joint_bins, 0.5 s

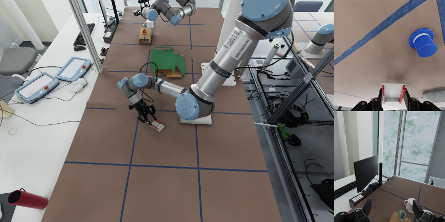R joints 44 -46 96 -142 53 120, 655 -407 326, 42 -87 -26, -90 -44 4, 87. L joints -52 -126 -69 -54 -122 19, 497 513 49, -56 43 -71, -60 -80 0, 48. Camera 378 1109 1013, 2 -58 -82, -100 -4 -1

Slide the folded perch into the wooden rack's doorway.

128 128 128 128 128 128 254 124 128 118 140 130 132 22
